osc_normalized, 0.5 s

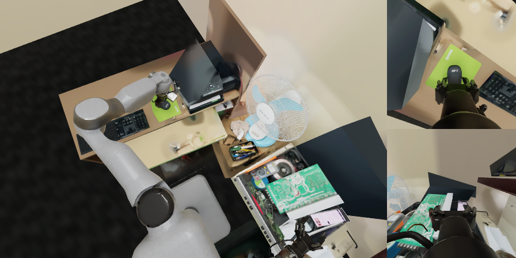R 538 -220 141, 96 11 -24, 12 -99 2, 88. L 168 725 20, -8 15 -98, -88 -48 0, 61. Camera 125 219 1022, 13 25 -96, 89 -46 0

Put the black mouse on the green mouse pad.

[0.000, 0.000, 0.000, 0.000, 0.000, 0.000, -1.00, 0.005, 0.001, 0.001, -0.003, -0.004, -0.004, -0.94]
